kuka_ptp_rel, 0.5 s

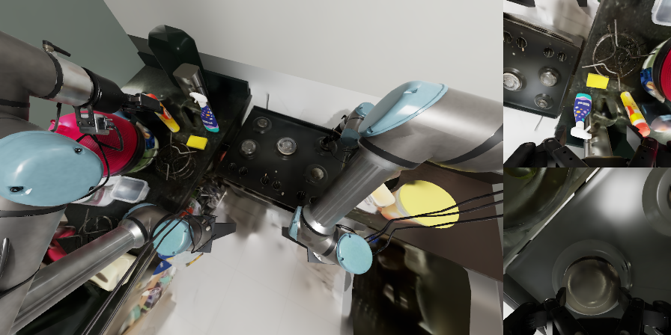R joints 64 -56 110 -148 -85 -51, 592 -428 45, 10 4 -99, -42 91 0, 77. L joints 72 -127 112 -103 -82 -16, 370 366 525, 49 -1 -87, 0 100 -1, 87. Camera 68 8 855, 36 7 -93, 7 -100 -4

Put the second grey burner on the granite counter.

R: PTP_REL {A1 0.00, A2 0.45, A3 0.07, A4 -0.52, A5 0.00, A6 0.00}
R: GRIP(77.6)
L: GRIP(87.6)
